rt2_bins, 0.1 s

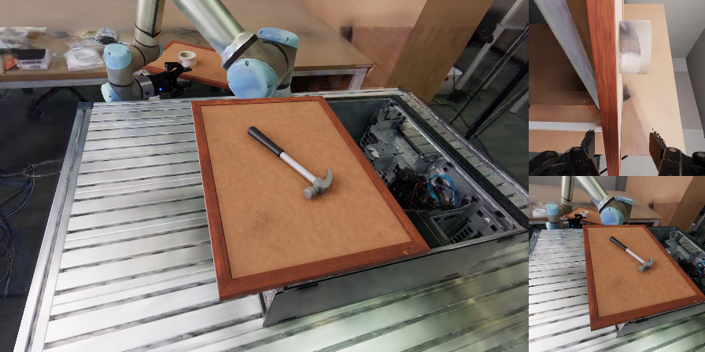R 229 -322 -53, -88 -47 -6, -5 -3 100, 59. Camera 301 744 508, -28 -63 -73, -95 29 12

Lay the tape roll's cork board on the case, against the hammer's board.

0 127 127 128 128 128 129 200
